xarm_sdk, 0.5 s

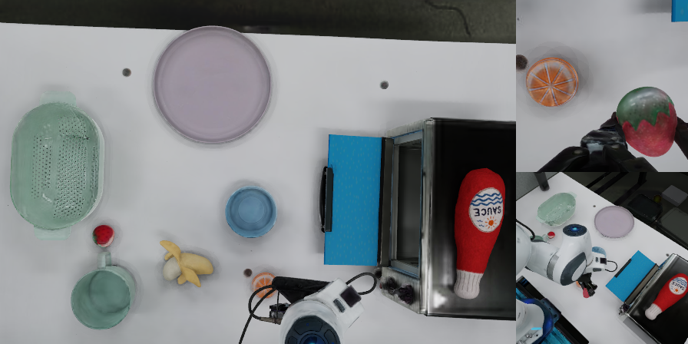R 264 -114 106, -11 -15 -98, -8 -98 16, 41. Camera 497 30 1063, 5 -4 -100, 2 -100 4
arm.set_servo_cartesian([264.4, -113.7, 106.5, 170.8, 5.4, -5.6])
arm.set_gripper_position(416)

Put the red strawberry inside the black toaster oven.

arm.set_servo_cartesian([334.0, -178.0, 127.9, 162.5, -16.2, -32.2])
arm.set_gripper_position(2)
